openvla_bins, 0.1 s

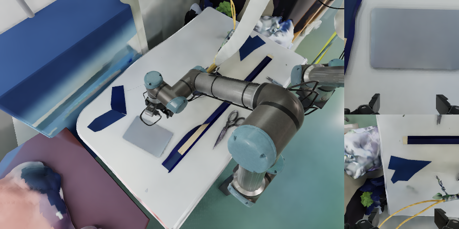R 598 -584 1012, -29 8 95, -69 67 -27, 88. L -60 -7 1111, 5 42 90, -88 -41 24, 88. Camera 1107, -4 -43 -90

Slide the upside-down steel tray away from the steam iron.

128 128 128 128 128 128 255 129 130 132 128 128 128 255
